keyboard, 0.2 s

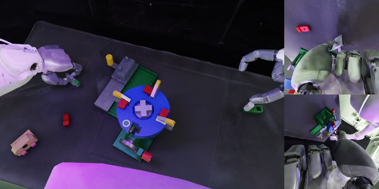R 243 476 227, -62 76 -18, 0 -24 -97, 74, tips -55 -51 202, -54 -137 203, -21 -75 99, -2 -79 92, 15 -87 82. L -245 742 381, 3 100 1, 57 -3 82, 7, tips -40 89 191, -40 104 193, -20 75 102, 0 77 96, 19 83 84. Camera 796, 0 92 40, 100 0 0

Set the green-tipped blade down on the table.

R> z2 L> f2 w1 i1 l1 x7
